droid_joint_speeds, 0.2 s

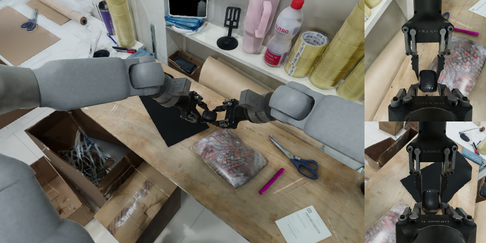R joints -121 -64 80 95 76 -12 -29, 533 53 168, 24 62 -75, 94 4 33, 41. L joints 107 52 -59 -101 -76 6 32, 532 74 169, 30 -56 -77, -94 -4 -34, 42. Camera 69 28 820, 53 15 -83, 28 -96 0

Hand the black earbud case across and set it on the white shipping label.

[0.00, 0.00, 0.00, 0.00, 0.00, 0.00, 0.00, 1.00, 0.00, 0.00, 0.00, 0.00, 0.00, 0.00, 0.00, 0.39]
